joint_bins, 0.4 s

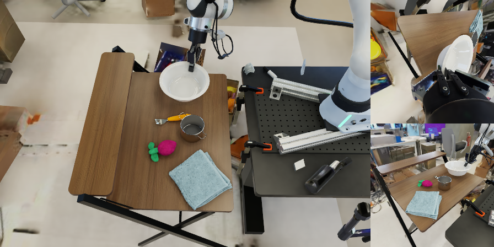R joints -44 42 15 -104 32 130 -40, 569 -200 80, 14 56 -82, 24 78 57, 12. Camera 546 689 1057, 3 -53 -85, -100 -6 0

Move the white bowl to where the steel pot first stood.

118 116 130 92 142 144 102 1
